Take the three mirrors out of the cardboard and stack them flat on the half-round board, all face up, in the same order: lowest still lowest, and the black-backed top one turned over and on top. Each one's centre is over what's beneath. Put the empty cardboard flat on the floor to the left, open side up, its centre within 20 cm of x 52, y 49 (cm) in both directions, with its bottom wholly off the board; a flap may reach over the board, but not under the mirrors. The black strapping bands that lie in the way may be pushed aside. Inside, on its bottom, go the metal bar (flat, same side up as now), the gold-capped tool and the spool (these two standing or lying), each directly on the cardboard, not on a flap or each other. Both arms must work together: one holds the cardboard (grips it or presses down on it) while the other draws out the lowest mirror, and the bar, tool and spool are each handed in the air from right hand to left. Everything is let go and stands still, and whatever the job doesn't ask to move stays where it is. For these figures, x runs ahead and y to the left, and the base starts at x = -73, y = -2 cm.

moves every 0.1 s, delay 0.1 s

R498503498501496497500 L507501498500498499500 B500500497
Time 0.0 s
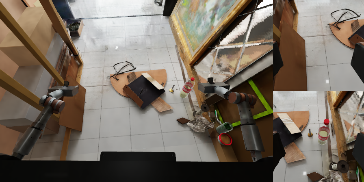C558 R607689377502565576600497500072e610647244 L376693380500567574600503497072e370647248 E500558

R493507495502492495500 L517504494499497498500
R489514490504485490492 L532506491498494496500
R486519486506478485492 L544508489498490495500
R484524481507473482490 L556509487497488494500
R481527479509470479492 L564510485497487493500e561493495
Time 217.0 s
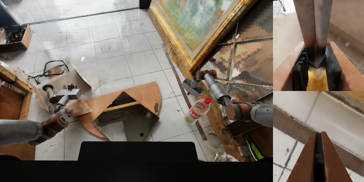C558 R609730382515598514567501426000e607628301 L376725398497546589600500504016e403639281 E500558

L500502500
L500503500
L500503500
L500502500
L500502500
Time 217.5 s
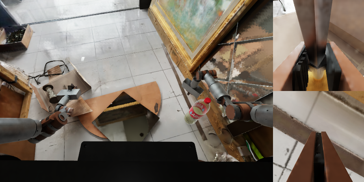C558 R609730382515598514567501426000e607628301 L376725399496545589600500504016e402638283 E500558

L500500500
L500500500
hold
hold
hold
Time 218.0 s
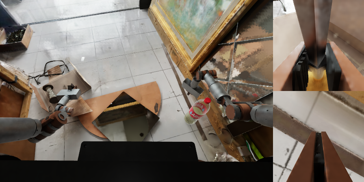C558 R609730382515598514567501426000e607628301 L375725399496545589600500504016e402638284 E500558

hold
R500501500
R500502500
R500504499 L500500500500500500514
R500506499 L500500500500500500514
R500506499 L500501500500500500519
R500506500 L500500500500500500512
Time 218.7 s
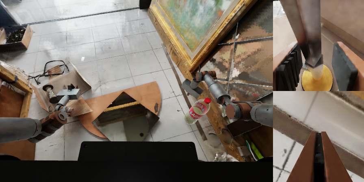C558 R609731382515598514567501426000e606627302 L375726399496545589600500504035e402638283 E500558

R500506500500501499500 L501497494
R499506499 L500495489
R499506500 L501492481
R500506500 L502489474
R500506499 L503477475
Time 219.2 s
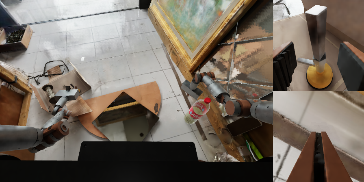C558 R609735382516598514566500425000e606625304 L374721394496544590600499505043e402642272 E500558

R500505500 L503468478
R500505500 L503458482
R500505500 L502452486
R500503500 L505464489
R499501501 L503478492
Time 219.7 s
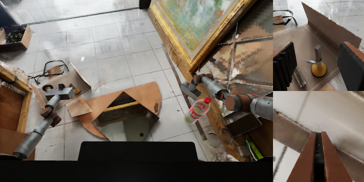C558 R608738381515598514567500425000e605621308 L374700385495545589600500506043e382646246 E500558

L501489496
L501498499
hold
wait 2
R500502500
R500504500
